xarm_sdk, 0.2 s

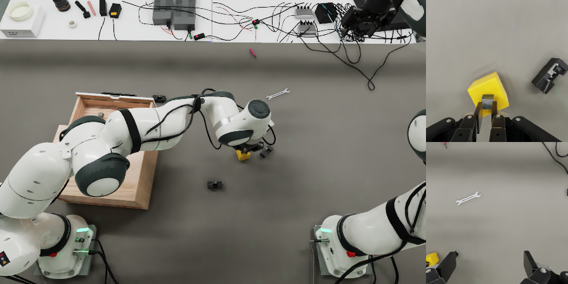R 611 -509 429, -3 3 -100, 4 -100 -3, 89. L 327 -161 77, 0 0 -100, -11 -99 0, 16. Camera -54 -17 1074, 39 -1 -92, 0 -100 1
right.set_servo_cartesian([611.1, -508.7, 429.4, -178.1, 1.7, 2.5])
right.set_gripper_position(850)
left.set_servo_cartesian([327.1, -161.1, 77.1, 180.0, 0.0, -6.5])
left.set_gripper_position(157)

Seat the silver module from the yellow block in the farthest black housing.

right.set_servo_cartesian([611.1, -508.7, 429.5, -178.1, 1.7, 2.5])
left.set_servo_cartesian([327.4, -157.9, 96.4, 180.1, 0.0, -6.5])
left.set_gripper_position(0)
